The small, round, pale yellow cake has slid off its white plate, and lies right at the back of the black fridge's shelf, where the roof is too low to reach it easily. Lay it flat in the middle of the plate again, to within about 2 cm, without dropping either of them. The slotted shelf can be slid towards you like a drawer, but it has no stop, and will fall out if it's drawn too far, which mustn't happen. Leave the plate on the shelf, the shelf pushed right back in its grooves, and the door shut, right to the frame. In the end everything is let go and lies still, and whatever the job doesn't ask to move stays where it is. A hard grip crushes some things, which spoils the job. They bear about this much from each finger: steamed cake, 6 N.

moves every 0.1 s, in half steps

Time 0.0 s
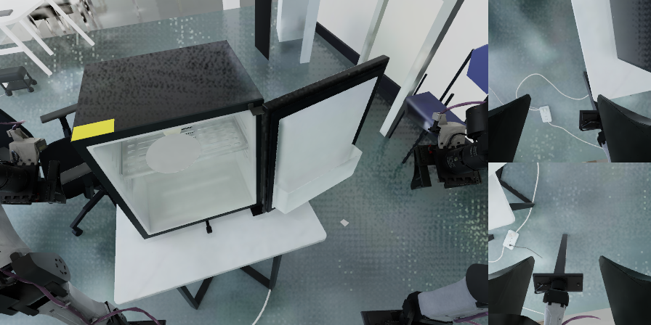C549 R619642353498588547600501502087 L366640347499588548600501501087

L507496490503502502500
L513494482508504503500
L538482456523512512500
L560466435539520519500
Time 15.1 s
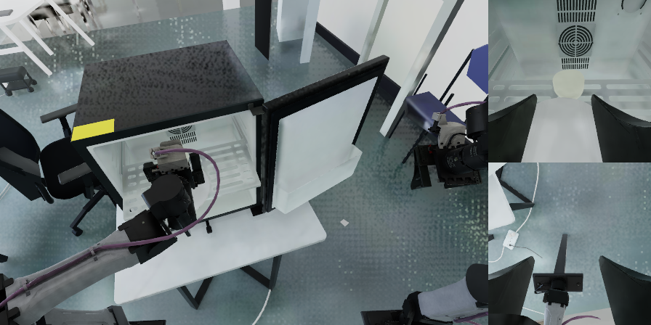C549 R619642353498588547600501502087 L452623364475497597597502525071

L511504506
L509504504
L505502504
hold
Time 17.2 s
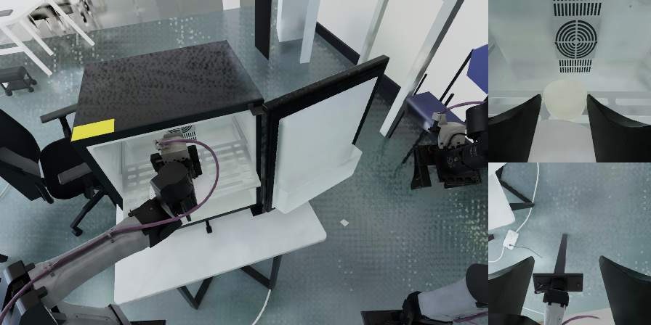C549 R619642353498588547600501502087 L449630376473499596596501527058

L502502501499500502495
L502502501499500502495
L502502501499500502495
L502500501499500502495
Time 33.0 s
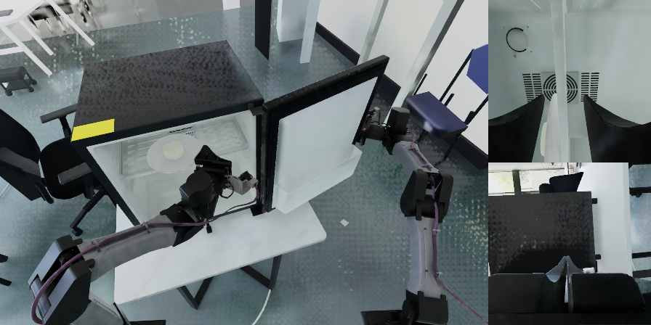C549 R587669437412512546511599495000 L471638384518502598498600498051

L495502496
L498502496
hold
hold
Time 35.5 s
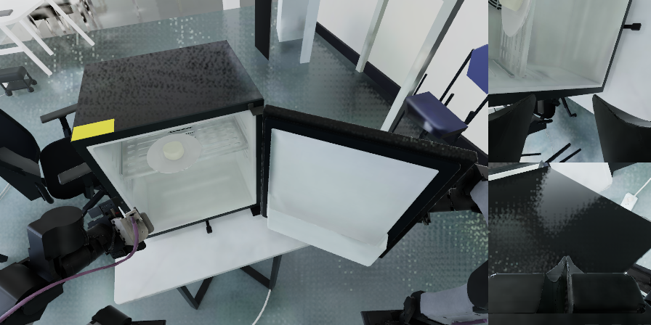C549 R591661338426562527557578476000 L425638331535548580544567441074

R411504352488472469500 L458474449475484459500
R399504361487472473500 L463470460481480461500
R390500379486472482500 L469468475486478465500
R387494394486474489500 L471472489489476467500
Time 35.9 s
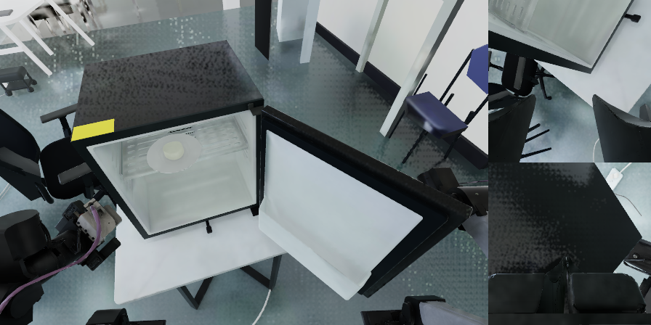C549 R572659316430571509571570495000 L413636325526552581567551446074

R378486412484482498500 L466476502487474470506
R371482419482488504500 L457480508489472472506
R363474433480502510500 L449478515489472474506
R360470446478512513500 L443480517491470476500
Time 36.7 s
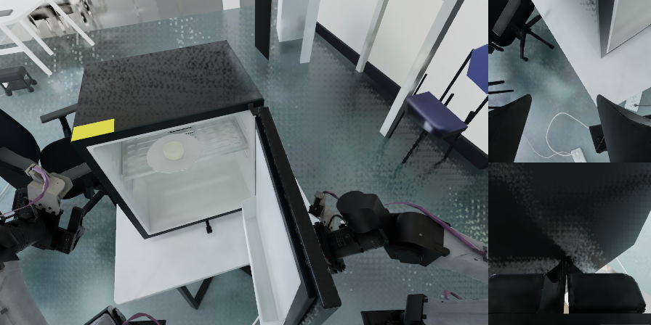C549 R520648299418558500558582503000 L390635328505563577593525474085

R362464575501580518500 L465492514494484485500
R374466593506586519500 L476490509497488490500
R389472607510588520500 L489488502499492494500
R400474612515588521500 L494488498501494496500
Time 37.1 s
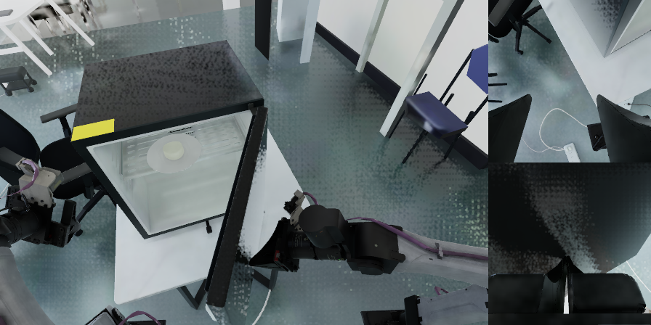C549 R496646308418550528549587489000 L386635330503566575595521477085

R413476615516588522500 L497488498501496496500
R423478617519588521500 L498488499
R436482620521588523500 L499488502
R445484621521586523500 L497488500
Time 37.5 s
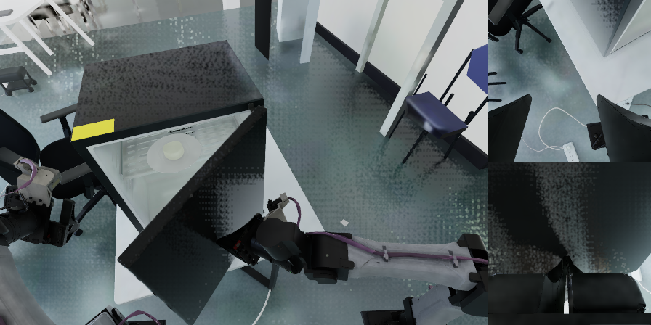C549 R478646321430539560536592482000 L386634330503566575595520478085

R458488623522586521500 L500492500
R467490622525584521500 L502496501
R478492618525580521500 L503498502
R488496613525576521500 L503498502
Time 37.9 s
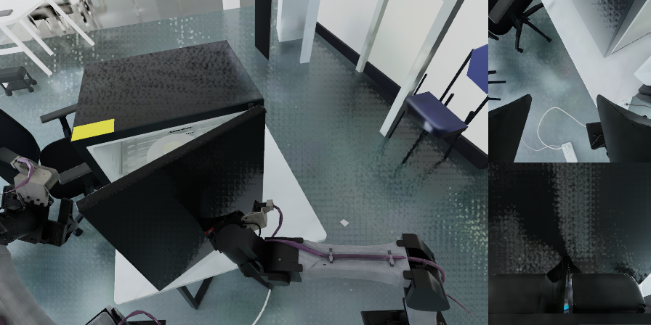C549 R467648336452525584521596483000 L385634330503566575596520479085

R498498603521568518500 L504498501
R506500596519562519500
R513498587517554517500
R519496586514548518500
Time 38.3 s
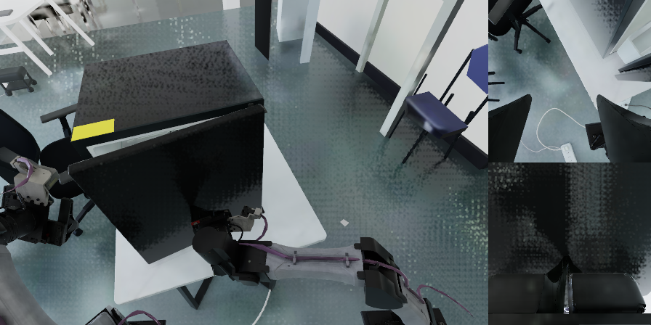C549 R461651347472514595508599488000 L386634330503565576596519479085

R524496575509538512500
R526494566507530508500
R526488549505522506500
R523486537504518505500
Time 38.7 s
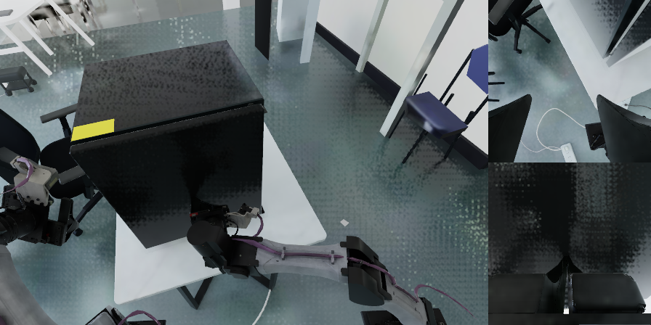C549 R461652353481511598505599490000 L386634330504565576596519479085

R521488528502514504500
R521488528502512504500
R529488511502512504522
R534490495502512504522
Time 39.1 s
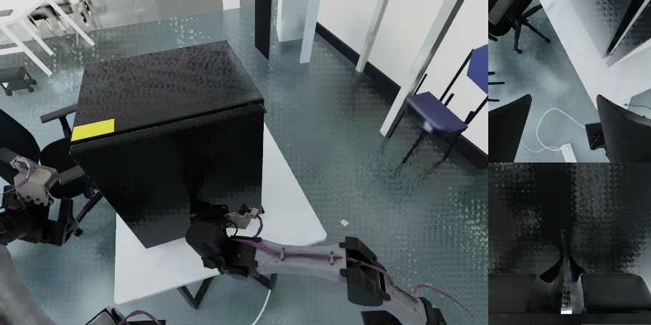C549 R461652353482511598505599490014 L386634330504565576596519479085

R543490465502512504540
R552486439502512504540
R549464434503510510540
R546446445505508514526
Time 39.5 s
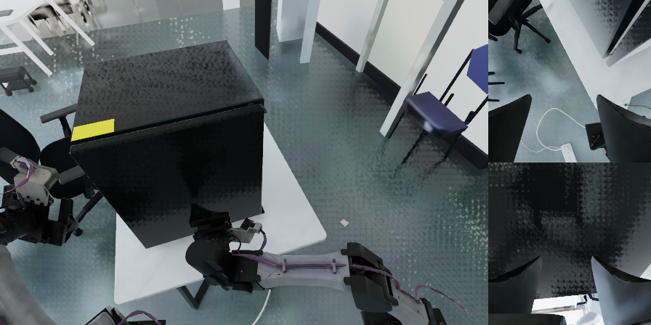C549 R463657344483512598508599490070 L386634330504565576596519479085

R544448478505510514513
R540460500503512510500
R536468509501512508500
R531468508501510508500
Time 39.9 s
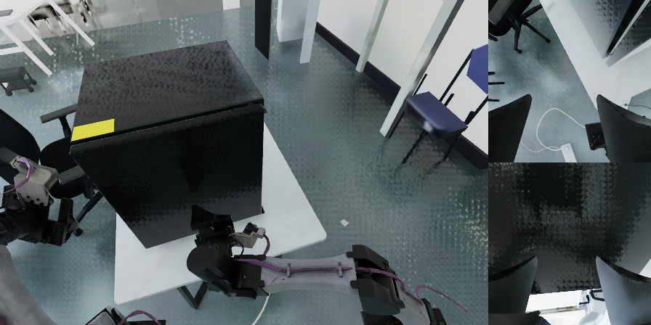C549 R465655342484511598507599490078 L386634330504565576596519479085

R530464507503508510500
R530462507504508508500
R525468506502508507500
R518478506502506504500
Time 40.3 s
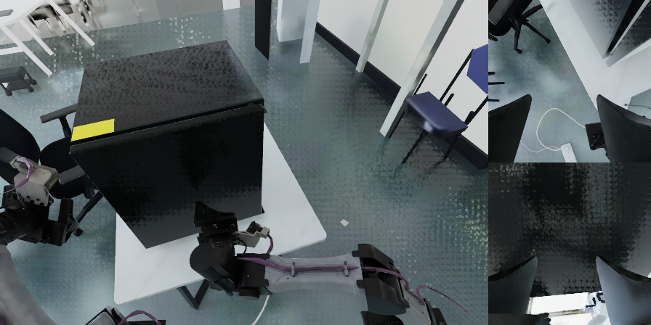C549 R468651342486509599502600491078 L386634330504565576596519479085

R509494504
R503504502
R500506500
hold
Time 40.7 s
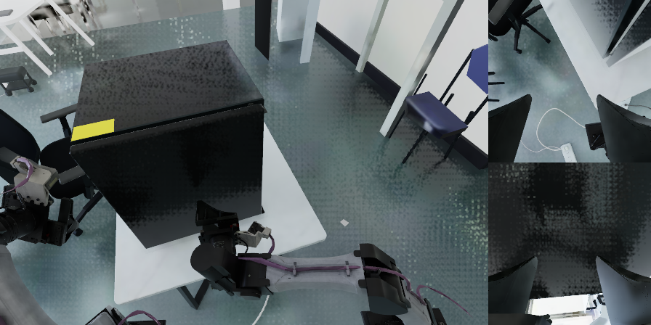C549 R469651342487509599502600491078 L386634330504565576596519479085

hold
hold
hold
hold
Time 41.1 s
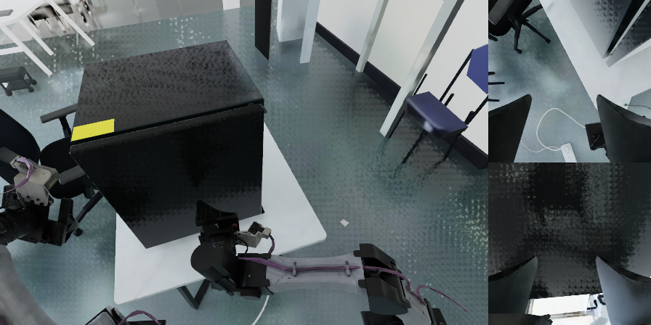C549 R469651342487509599502600491078 L386634330504565576596519479085

hold
hold
hold
hold
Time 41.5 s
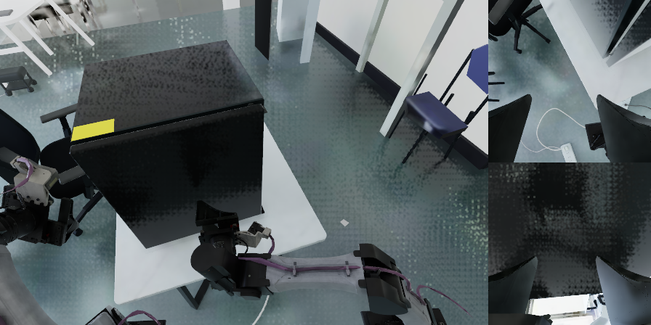C549 R469651342487509599502600491078 L386634330504565576596519479085

hold
hold
hold
hold
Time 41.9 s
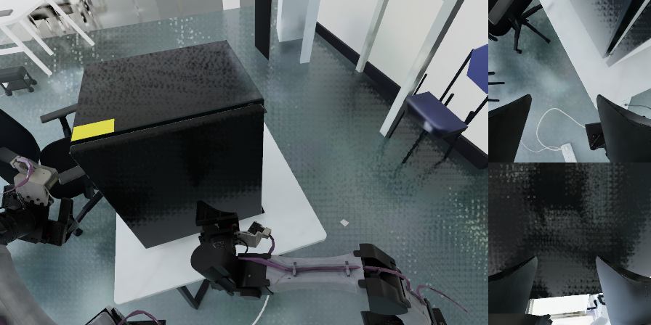C549 R469651342487509599502600491078 L386634330504565576596519479085

done
